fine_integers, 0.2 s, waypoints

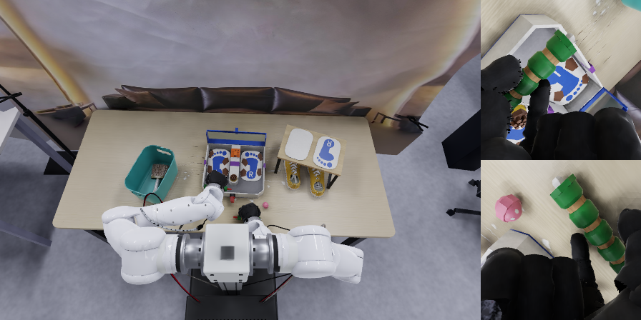R 252 -85 14, 0 -1 -100, -100 7 0, 35, tips -47 -122 197, -26 -163 198, -42 -128 96, -29 -131 86, -8 -124 84. L 367 70 109, 1 9 -100, 100 -7 1, 21, tips -11 139 198, -9 162 183, -28 134 93, -16 135 89, 2 128 78. Camera -147 -24 1279, 49 -2 -87, -2 -100 1
25166,-8510,1415,21431,-22885,20,3506,-4703,-12246,19748,-2585,-16340,19792,-4211,-12795,9620,-2873,-13115,8611,-804,-12395,8351,36721,7020,10913,-22557,-21064,-1042,2080,-1131,13884,19794,-867,16214,18340,-2827,13388,9301,-1596,13539,8934,220,12794,7788

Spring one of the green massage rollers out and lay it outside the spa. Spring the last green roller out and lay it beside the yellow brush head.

25177,-8546,1417,21375,-22898,87,3787,-4670,-12282,19738,-2560,-16306,19773,-4212,-12795,9619,-2873,-13115,8611,-807,-12396,8348,33465,7824,8698,-22277,-20746,-1556,0,-1152,13902,19792,-868,16219,18342,-2827,13388,9301,-1596,13539,8934,220,12794,7788
